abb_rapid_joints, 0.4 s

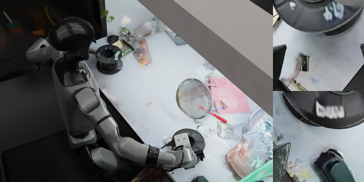R joints -25 -66 0 49 -7 -26 76, 278 -368 87, 37 28 -88, 92 -26 30, 82. L joints 40 47 51 -20 -1 14 -72, 151 340 92, 53 -19 -82, -68 -67 -29, 82. Camera -149 -836 1199, 27 59 -76, 91 -42 0
T_ROB_R: MoveAbsJ [-25.3,-65.6,0.2,49.3,-7.0,-26.2,76.5], vmax, fine, tool0;
T_ROB_R: g_MoveTo 81.8;
T_ROB_L: MoveAbsJ [39.5,47.5,50.8,-20.5,-1.1,14.1,-72.2], vmax, fine, tool0;
T_ROB_L: g_MoveTo 81.8;

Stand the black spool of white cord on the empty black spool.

T_ROB_R: MoveAbsJ [-25.8,-65.9,-0.2,48.7,-6.8,-26.2,76.5], vmax, fine, tool0;
T_ROB_L: MoveAbsJ [39.5,47.5,50.9,-20.3,-1.1,14.0,-72.2], vmax, fine, tool0;
